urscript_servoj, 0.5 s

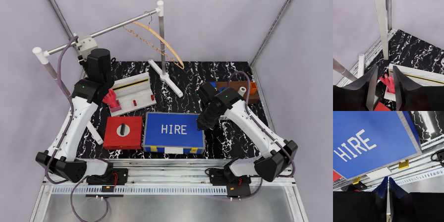R joints 34 78 80 -83 -1 70, 175 -140 202, 13 9 -99, -57 -81 -15, 0. L joints -20 76 91 -35 -52 -14, 360 320 399, 80 56 -20, 57 -82 -4, 24. Camera -171 12 947, 50 0 -86, 0 -100 0
servoj([0.5988, 1.3606, 1.4034, -1.4506, -0.0139, 1.2178]) # right
rq_move(255) # right
servoj([-0.3418, 1.3319, 1.5873, -0.6080, -0.9144, -0.2378]) # left
rq_move(183) # left

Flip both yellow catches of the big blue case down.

servoj([0.7536, 1.3890, 1.2141, -1.3703, 0.0095, 1.3194]) # right
servoj([-0.4541, 1.2495, 1.5873, -0.8793, -0.8277, -0.4310]) # left
